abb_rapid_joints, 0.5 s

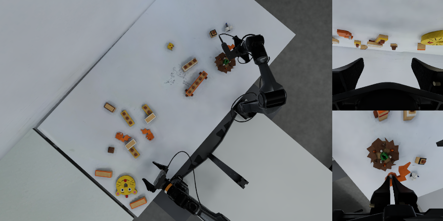R joints -37 84 -69 4 71 -107, 248 -458 131, 11 -6 -99, 94 -31 12, 6. L joints 4 3 0 5 25 -10, 170 319 91, 88 12 -46, -18 98 -7, 100. Camera 284 52 1340, 3 -3 -100, -75 -66 0
T_ROB_R: MoveAbsJ [-37.0,84.0,-68.7,3.5,71.0,-107.2], vmax, fine, tool0;
T_ROB_R: g_MoveTo 5.7;
T_ROB_L: MoveAbsJ [3.9,3.3,0.5,5.1,25.2,-10.2], vmax, fine, tool0;
T_ROB_L: g_MoveTo 99.7;

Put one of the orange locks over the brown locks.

T_ROB_R: MoveAbsJ [-34.7,86.4,-67.9,2.9,71.4,-107.4], vmax, fine, tool0;
T_ROB_R: g_MoveTo 0.0;
T_ROB_L: g_MoveTo 99.8;
